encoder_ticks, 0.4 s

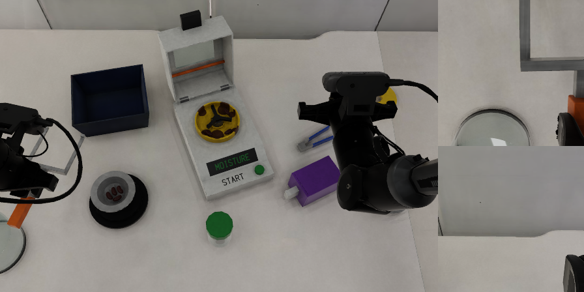R joints 25 107 -35 32 -60 -14, 423 -179 182, 97 2 -23, 2 -100 1, 0. L joints 6 89 -42 -6 42 24, 256 311 114, 7 -4 -100, -24 -97 2, 16. Camera 3 7 713, 49 1 -87, 1 -100 0
2336,3267,1651,2413,1362,1893,0,2115,3065,1566,1984,2530,2324,16

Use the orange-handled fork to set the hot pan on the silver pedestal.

2336,3267,1651,2413,1362,1893,0,2120,3206,1588,1955,2362,2352,0
